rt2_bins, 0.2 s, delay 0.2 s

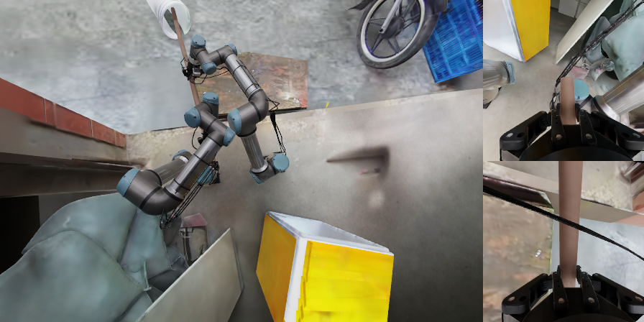R 673 246 343, -8 32 -94, -1 95 32, 35. L 125 180 518, -62 16 -76, -3 97 24, 35. Camera -64 126 1539, 10 -11 -99, -16 -98 9

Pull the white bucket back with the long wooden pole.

0 145 133 116 124 121 131 254 141 131 101 123 121 131 255
